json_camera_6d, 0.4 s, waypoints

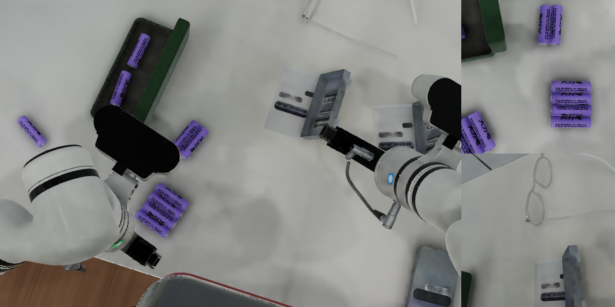R 139 -17 944, -30 -27 92, 83 40 39, 35. L -129 107 934, 0 23 97, 83 54 -13, 59. Camera 1017, 0 -23 -97
{"right": {"position": [0.139, -0.017, 0.944], "rotation": [0.465, -0.879, -0.103, 0.833, 0.395, 0.387], "gripper": 0.035}, "left": {"position": [-0.129, 0.107, 0.934], "rotation": [0.560, -0.807, 0.188, 0.829, 0.544, -0.130], "gripper": 0.059}}

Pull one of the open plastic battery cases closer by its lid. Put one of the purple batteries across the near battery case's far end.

{"right": {"position": [0.128, -0.023, 0.986], "rotation": [0.467, -0.879, -0.103, 0.832, 0.397, 0.388], "gripper": 0.034}, "left": {"position": [-0.107, 0.092, 1.000], "rotation": [0.571, -0.798, 0.189, 0.821, 0.556, -0.131], "gripper": 0.059}}
